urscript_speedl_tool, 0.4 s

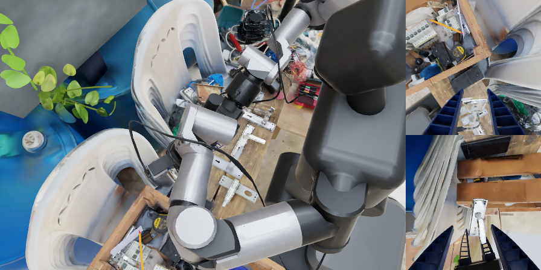R 4 1020 396, -57 50 -65, 76 4 -64, 61. L -83 997 288, -35 92 -17, -56 -6 83, 38. Camera 1295, 0 92 38, 100 0 0

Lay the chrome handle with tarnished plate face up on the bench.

speedl(in_tool([-0.005, 0.000, 0.009, 0.00, -0.02, 0.00]), a=5) # right
rq_move(101) # right
speedl(in_tool([-0.021, 0.005, 0.003, 0.02, 0.02, -0.19]), a=5) # left
rq_move(255) # left
